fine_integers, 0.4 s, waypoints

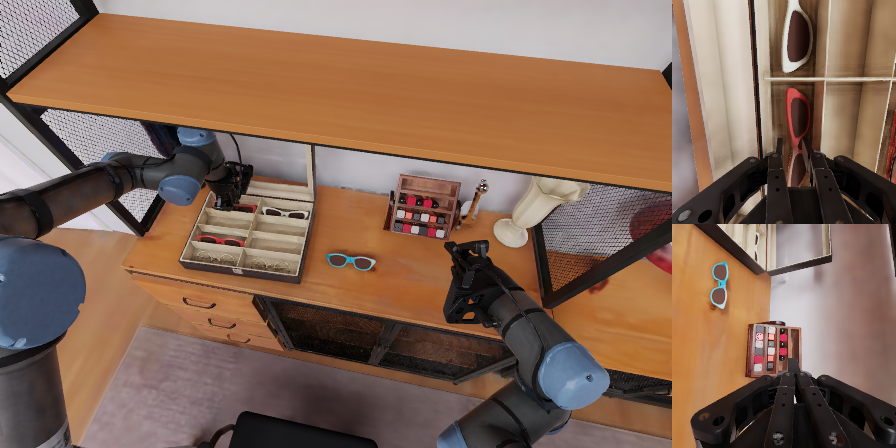R 574 -246 265, 81 39 -44, 47 3 88, 0. L 731 349 37, 6 0 -100, -100 -5 -6, 25. Camera 217 -73 855, 52 10 -85, 19 -98 0
57368,-24570,26497,14087,18446,12865,44,73127,34944,3697,-22493,21376,-645,2485

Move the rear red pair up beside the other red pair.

57349,-24481,26568,14084,18444,12890,25,73127,34944,3697,-22505,21364,-630,0
